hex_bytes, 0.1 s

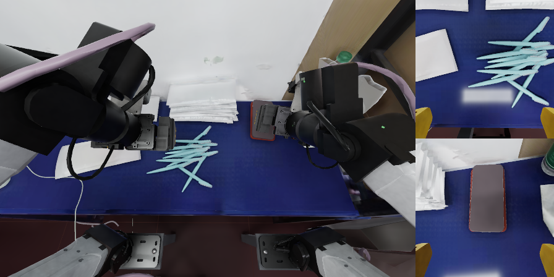R 192 377 247, 2 77 64, 99 7 -12, 94. L -142 334 178, -1 94 35, 100 2 -1, 93. Camera 540, 0 89 46, 100 0 0

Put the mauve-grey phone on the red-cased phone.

done
